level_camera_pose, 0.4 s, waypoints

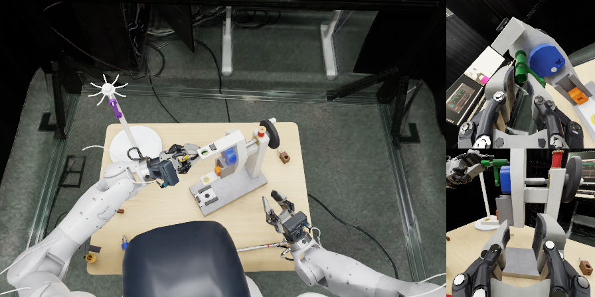R 161 995 336, -55 -29 79, 82 0 57, 31. L -49 909 439, 94 -16 31, 33 71 -62, 14. Camera 1255, 2 90 44, 100 -2 0
R540749334445471579582500557031 L488727360594484531533571438014

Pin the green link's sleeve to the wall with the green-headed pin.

L489727361594484531533571438000
